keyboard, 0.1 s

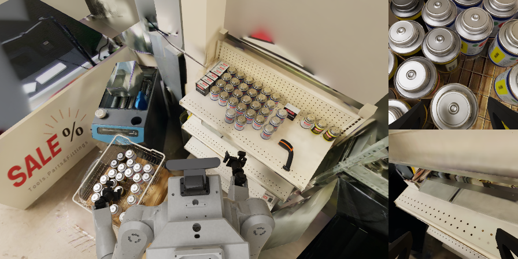R 220 1288 555, -2 39 92, 95 30 -10, 89. L -572 1481 385, 9 74 67, 99 0 -13, 67. Camera 1197, -2 87 50, 100 2 0

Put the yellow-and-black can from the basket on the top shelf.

L> d1 f4
